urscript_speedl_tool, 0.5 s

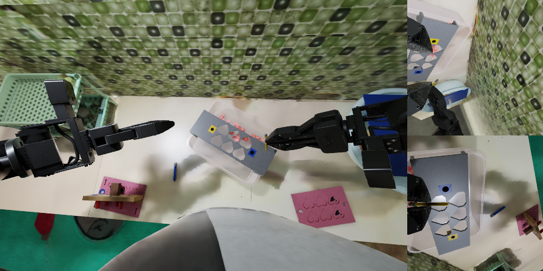R 162 442 98, -72 69 1, -55 -59 59, 4. L -113 364 131, 87 34 35, 46 -81 -36, 41. Camera 607, -6 96 26, 100 6 0

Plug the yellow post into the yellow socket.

speedl(in_tool([0.024, 0.186, 0.130, -0.51, 0.65, 1.23]), a=5) # right
rq_move(255) # right
speedl(in_tool([0.000, 0.000, 0.000, 0.00, 0.00, 0.00]), a=5) # left
rq_move(139) # left
